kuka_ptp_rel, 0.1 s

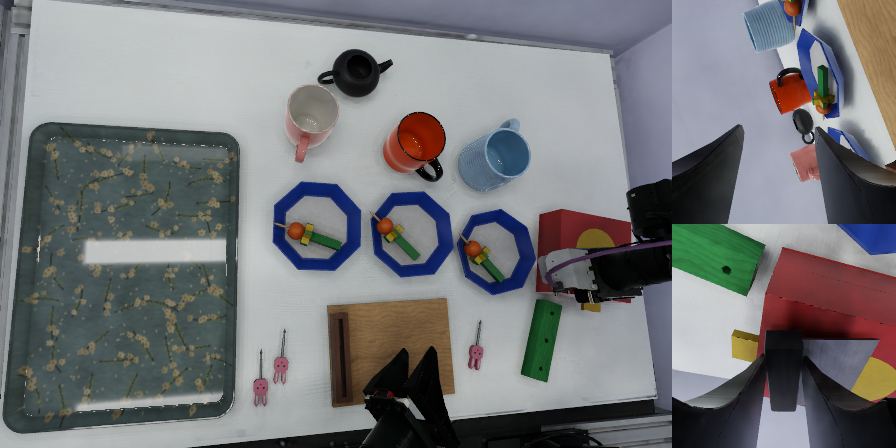R joints -6 106 82 -76 1 -97, 300 -377 85, -16 0 -99, 99 2 -16, 26. L joints -74 83 31 28 -21 88, 196 -40 131, 58 -73 -36, -13 35 -93, 52. Camera 300 200 708, 15 -21 -97, -2 -98 21

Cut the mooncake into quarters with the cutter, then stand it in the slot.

R: PTP_REL {A1 -0.01, A2 -0.29, A3 0.91, A4 -1.24, A5 0.00, A6 -0.01}
R: GRIP(0.0)
L: PTP_REL {A1 0.04, A2 1.19, A3 -0.48, A4 3.17, A5 -0.30, A6 1.35}
L: GRIP(52.4)
